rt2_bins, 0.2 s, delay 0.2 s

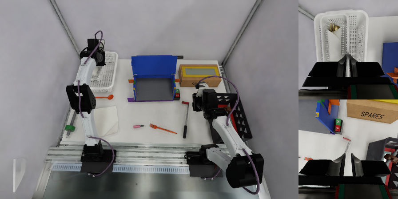R 290 -257 139, 75 14 -65, 18 -98 0, 18. L 564 348 181, 69 11 -72, 3 -99 -12, 7. Camera -171 2 960, 51 2 -86, 3 -100 0

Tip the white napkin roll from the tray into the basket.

0 128 128 128 128 128 128 204 128 128 128 128 128 128 255
